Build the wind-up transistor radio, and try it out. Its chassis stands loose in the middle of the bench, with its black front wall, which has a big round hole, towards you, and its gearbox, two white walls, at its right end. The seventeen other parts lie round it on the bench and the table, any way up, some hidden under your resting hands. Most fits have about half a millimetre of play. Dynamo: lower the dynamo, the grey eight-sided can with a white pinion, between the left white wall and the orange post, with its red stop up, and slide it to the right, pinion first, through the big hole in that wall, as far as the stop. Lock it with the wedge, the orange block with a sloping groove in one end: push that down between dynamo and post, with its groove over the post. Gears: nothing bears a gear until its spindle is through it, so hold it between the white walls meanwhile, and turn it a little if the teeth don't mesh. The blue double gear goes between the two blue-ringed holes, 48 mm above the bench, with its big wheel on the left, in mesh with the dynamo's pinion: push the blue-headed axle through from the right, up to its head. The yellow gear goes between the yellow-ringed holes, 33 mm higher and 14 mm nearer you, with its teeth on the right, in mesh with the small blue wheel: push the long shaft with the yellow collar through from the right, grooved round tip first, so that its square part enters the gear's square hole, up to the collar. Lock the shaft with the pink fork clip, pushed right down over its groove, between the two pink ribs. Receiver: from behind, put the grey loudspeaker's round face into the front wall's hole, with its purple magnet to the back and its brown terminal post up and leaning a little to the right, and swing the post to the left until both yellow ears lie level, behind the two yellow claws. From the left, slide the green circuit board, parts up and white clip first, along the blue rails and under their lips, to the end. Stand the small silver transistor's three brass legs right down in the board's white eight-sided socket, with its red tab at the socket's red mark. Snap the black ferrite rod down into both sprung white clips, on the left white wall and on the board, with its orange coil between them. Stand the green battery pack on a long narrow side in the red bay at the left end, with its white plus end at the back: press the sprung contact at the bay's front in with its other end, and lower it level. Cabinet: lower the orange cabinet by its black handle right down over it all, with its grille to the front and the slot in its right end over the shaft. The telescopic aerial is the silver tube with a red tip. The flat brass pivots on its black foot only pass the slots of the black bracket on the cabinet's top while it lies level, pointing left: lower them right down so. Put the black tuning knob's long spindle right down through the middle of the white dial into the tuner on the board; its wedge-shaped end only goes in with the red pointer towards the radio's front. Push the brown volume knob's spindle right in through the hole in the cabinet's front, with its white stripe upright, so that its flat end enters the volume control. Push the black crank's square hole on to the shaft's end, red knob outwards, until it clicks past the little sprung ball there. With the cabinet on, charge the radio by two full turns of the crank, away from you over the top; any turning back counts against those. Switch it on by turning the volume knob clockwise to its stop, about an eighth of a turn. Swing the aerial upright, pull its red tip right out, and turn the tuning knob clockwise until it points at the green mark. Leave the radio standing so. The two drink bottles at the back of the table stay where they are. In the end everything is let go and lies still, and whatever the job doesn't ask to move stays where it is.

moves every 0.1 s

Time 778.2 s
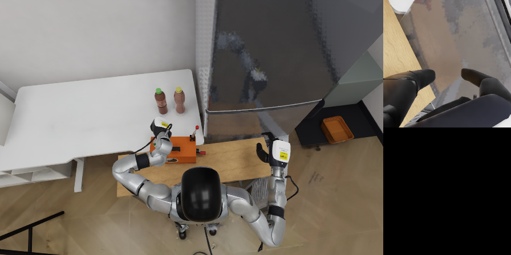C562 R584725348462552576532430564040e575715249 L461736356475597502505499600038e434694305

L495507497
L495504499
L496504498
L496504498
L497503499
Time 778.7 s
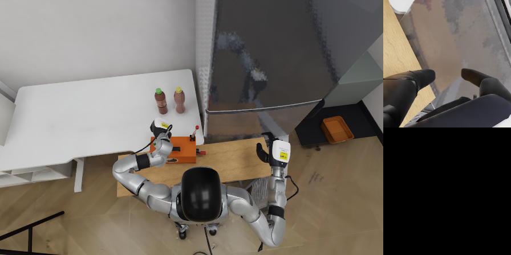C562 R584725348462552576532430564040e575715249 L460737356474596502504499600038e434695305

L498502499
L498501499
hold
hold
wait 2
L500506500500499499500
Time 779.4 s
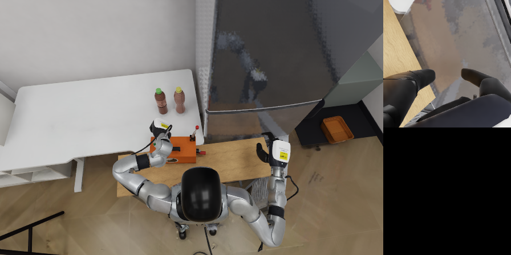C562 R584725348462552576532430564040e575715249 L460738355473596501503500600039e434695305

L499511500499498499500
L499511501
L500508502
L500508502
L501508502
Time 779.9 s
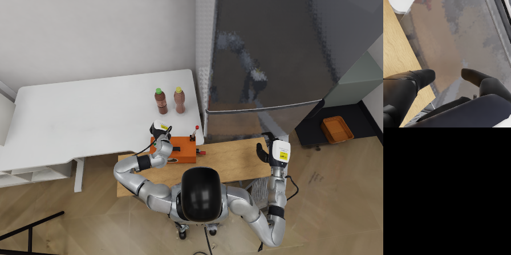C562 R584725348462552576532430564040e575715249 L459742355474597499501501600039e435697305

L500506501
L500505502
L500506502501500500500
L500505502
L501503501
